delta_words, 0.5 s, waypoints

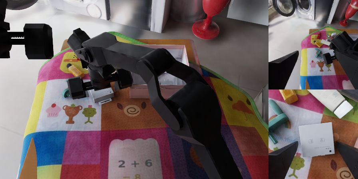R -104 550 437, -9 96 27, 96 1 29, 86. L -242 293 362, 0 66 75, 100 0 0, 86. Camera 572, 0 78 63, 100 0 0

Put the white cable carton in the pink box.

R right 1 down 2 tipaway 0 close 61 L right 0 tipaway 0
